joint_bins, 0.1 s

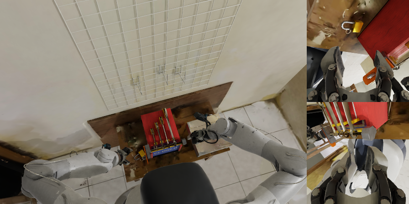R joints 7 -35 -41 -99 54 11 38, 381 -152 253, 2 59 -80, -5 -80 -60, 26. L joints 29 -32 28 -106 -86 10 13, 315 193 143, 30 -40 -87, 79 -41 45, 62. Camera 54 43 1481, 41 1 -91, 0 -100 -1

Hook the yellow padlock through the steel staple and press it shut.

128 128 128 128 128 128 128 51 133 124 124 133 114 125 132 126
